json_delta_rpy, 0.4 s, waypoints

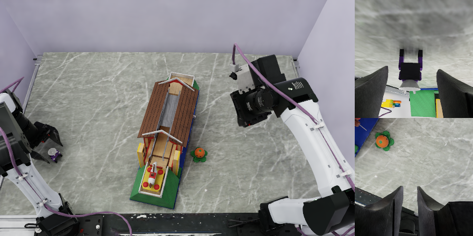R 253 -213 242, 41 22 -89, 43 -90 -2, 19. L 250 404 37, -11 -21 -97, 89 -46 0, 67. Camera -189 9 974, 52 -4 -85, -2 -100 3

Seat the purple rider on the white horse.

{"right": {"position": {"x": 0.0, "y": 0.7, "z": 0.5}, "rotation": {"roll": -0.2, "pitch": 0.0, "yaw": -0.1}, "grip": 0.23}, "left": {"position": {"x": -6.1, "y": -5.9, "z": 6.0}, "rotation": {"roll": -14.3, "pitch": 6.2, "yaw": -2.1}, "grip": 0.78}}
